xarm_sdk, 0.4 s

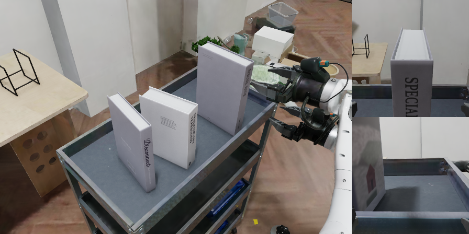R 488 -178 72, 99 8 -6, 8 -100 -5, 78. L 512 -72 245, 98 1 -18, 2 -100 1, 78. Camera 219 536 678, 53 -52 -67, -69 -72 0
right.set_servo_cartesian([488.0, -177.9, 72.1, -141.8, -85.8, -33.5])
right.set_gripper_position(850)
left.set_servo_cartesian([511.6, -71.7, 245.1, 177.8, -79.7, 3.0])
left.set_gripper_position(850)

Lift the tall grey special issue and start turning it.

right.set_servo_cartesian([484.8, -176.1, 87.6, -151.5, -85.7, -17.3])
left.set_servo_cartesian([576.3, -72.3, 230.0, 180.8, -80.1, 0.1])
